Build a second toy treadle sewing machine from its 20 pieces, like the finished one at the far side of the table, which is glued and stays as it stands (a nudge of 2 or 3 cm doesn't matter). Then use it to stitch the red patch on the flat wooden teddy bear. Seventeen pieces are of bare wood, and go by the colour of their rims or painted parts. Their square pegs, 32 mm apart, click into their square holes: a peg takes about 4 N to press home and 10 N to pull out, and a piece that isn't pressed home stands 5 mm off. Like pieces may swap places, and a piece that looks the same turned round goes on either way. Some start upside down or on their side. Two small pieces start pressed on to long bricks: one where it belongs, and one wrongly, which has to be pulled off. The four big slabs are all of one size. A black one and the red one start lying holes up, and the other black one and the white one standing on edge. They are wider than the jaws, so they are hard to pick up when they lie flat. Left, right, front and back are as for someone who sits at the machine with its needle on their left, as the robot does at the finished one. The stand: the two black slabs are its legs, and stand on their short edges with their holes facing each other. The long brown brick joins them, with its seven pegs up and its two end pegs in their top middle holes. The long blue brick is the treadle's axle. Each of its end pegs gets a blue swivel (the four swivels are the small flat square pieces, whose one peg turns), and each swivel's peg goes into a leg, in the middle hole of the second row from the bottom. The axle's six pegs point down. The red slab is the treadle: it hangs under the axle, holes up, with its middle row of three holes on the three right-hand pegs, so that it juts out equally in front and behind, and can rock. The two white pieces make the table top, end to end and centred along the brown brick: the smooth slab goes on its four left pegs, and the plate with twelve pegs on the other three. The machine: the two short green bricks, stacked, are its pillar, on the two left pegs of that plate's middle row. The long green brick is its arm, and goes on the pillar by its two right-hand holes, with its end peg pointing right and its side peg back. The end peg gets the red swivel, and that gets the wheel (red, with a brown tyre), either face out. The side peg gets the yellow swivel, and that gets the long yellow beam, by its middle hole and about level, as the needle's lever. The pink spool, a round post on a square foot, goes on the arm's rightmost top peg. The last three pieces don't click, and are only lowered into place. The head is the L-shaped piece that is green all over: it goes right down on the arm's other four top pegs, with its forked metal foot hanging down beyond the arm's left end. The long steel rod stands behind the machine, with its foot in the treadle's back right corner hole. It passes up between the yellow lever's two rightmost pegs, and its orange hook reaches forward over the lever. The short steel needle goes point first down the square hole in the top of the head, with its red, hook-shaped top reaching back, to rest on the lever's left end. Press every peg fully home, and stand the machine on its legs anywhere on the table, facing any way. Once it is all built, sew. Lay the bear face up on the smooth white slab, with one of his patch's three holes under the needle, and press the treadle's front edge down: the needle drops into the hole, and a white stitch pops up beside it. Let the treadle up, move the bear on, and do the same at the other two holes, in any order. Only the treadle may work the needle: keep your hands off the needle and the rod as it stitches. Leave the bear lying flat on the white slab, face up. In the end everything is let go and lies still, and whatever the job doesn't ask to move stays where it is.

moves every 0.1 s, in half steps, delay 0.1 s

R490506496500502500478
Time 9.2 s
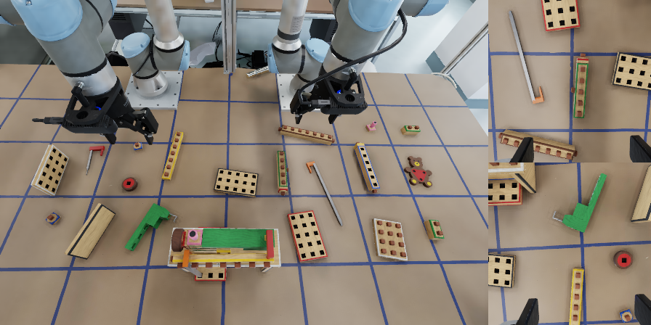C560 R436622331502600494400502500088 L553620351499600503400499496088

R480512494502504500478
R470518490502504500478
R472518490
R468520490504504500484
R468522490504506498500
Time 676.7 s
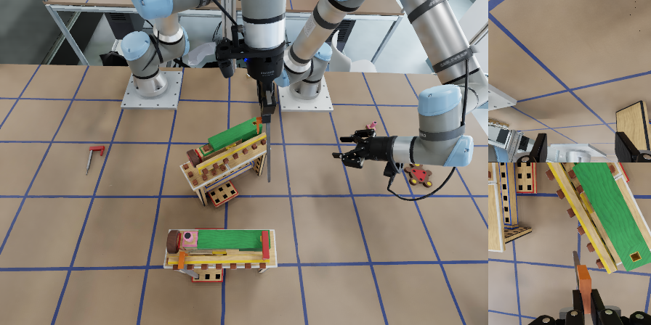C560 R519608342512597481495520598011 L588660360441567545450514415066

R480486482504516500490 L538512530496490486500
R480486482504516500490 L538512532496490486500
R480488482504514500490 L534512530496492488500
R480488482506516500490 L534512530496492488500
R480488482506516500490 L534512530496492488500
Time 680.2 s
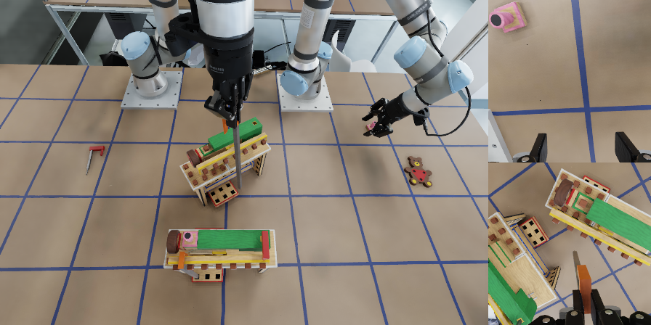C560 R499591324506599489550507586011 L627672391471594515489513401066

R480498482504516500490 L534510530496492488500
R480502482504516500490 L536512528496492488500
R480506482504516500490 L536512530496490488500
R480508480504516502490 L536512530494490488500
R480510480504516502490 L538512530494490486500
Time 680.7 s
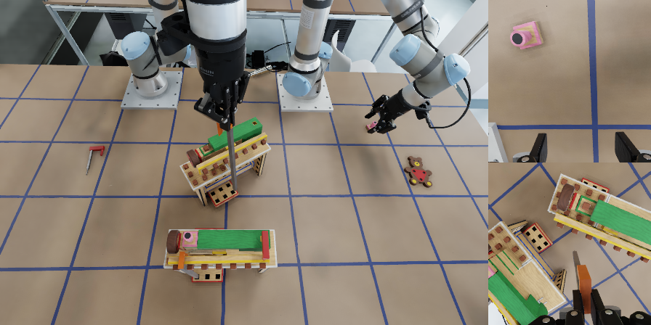C560 R496590322505599490556505582011 L632673395475596512494511401066

R480512480504516502490 L538512530494490486500
R478512480504516502490 L538512532496490486500
R480512480504516500490 L534510530496492488500
R482516484504516500490 L534512530496492488500
R486520486504516500490 L534512530496492488500
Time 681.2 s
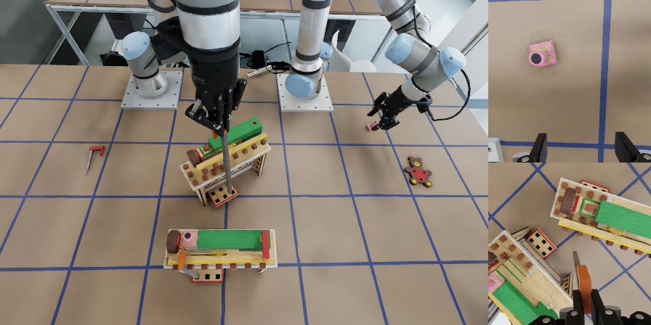C560 R493591319504600491563504578011 L638675399482598508500508400066

R490526488504516500490 L536512530496490488500
R490530490504516500490 L538512530496490488500
R492532490504516500490 L538512530496490486500
R492534490504516500490 L538512530496490486500
R492534490504516502490 L538514530496490486500
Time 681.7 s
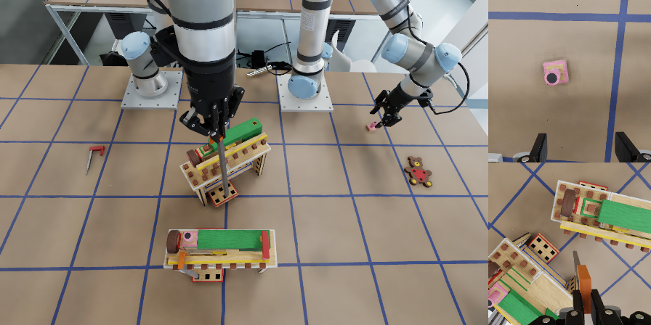C560 R491594317503600493569503572011 L643676404488599505505506400066

R492532492504516502490 L534512528496492488500
R494534492504516502490 L532518526496492488500
R494534494504516502490 L530524524496492490500
R496536494504518500490 L528530524496492490500
R496538494504518500490 L528534524496494490500
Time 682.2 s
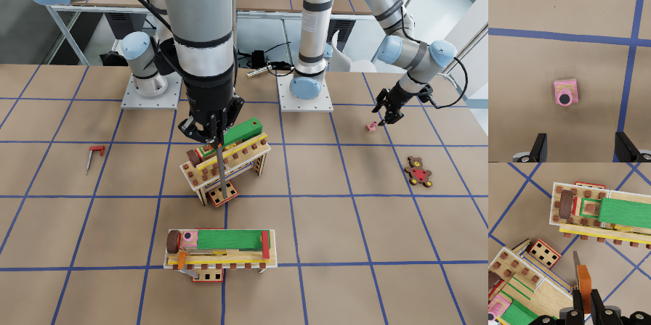C560 R491599316502600494576502566011 L649679408495600502511503401066

R496540496504518500490 L526536522496494492500
R496540496504520500490 L526538522496494492500
R496538496504518502490 L524536520496494492500
R496542496504516502490 L516528514498496494500
R496544496504512502490 L510520510
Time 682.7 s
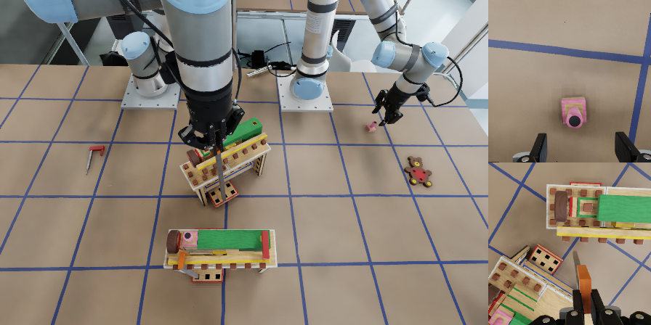C560 R490604316502600496581501558011 L653684411500600500514500401066

R496550496502510502490 L506512506
R496552496502508500490 L502506502
R496552498502508500490 L500504502
R496548498502506500490
R496542500502506500490
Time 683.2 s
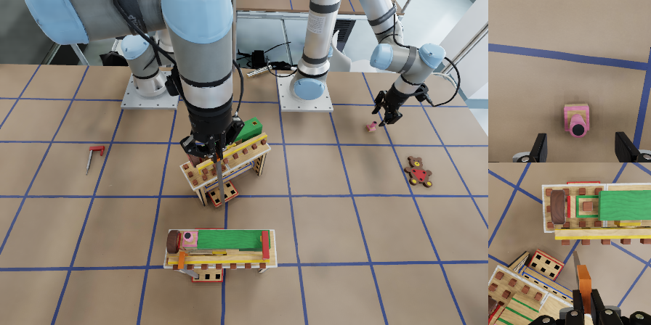C560 R490611315501600497584501554011 L654685412501600500515500401066

R496534500
R494530504
R492526508
R490522510
R490520512
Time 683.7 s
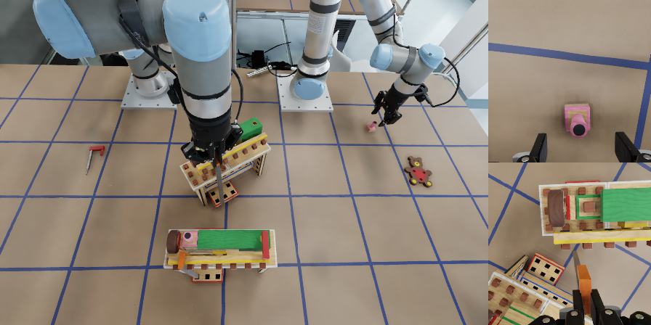C560 R489616315501600497585500553011 L654685412500600500515500401066

R490518512
R490516512
R490516512
R490514510
R492512510
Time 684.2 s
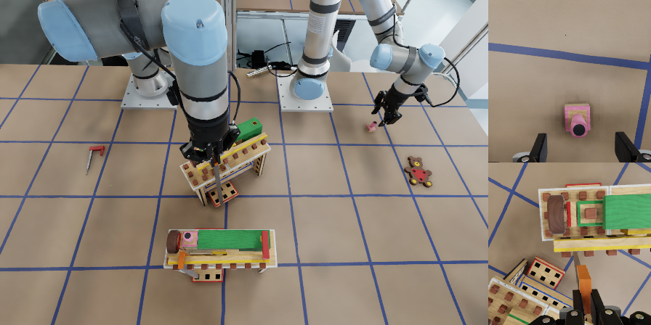C560 R488618317501600497585500552011 L653685412500600500515500401066

R492512508
R494510508
R494510508
R494508506
R494508506
